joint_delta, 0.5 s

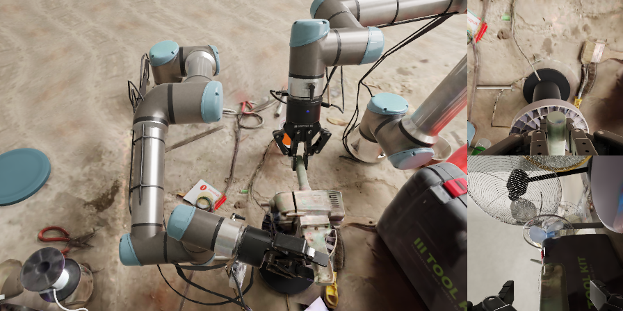R joints 115 -19 35 -194 -23 -90, 645 309 301, -3 100 -2, -3 -2 -100, 88. L joints 32 -106 111 -99 -65 -81, 414 204 309, 39 17 -91, -41 91 0, 23. Camera 926 230 943, -59 -23 -78, -36 93 0

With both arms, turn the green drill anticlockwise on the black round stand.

R455363691501514452499 L500500500500500500477
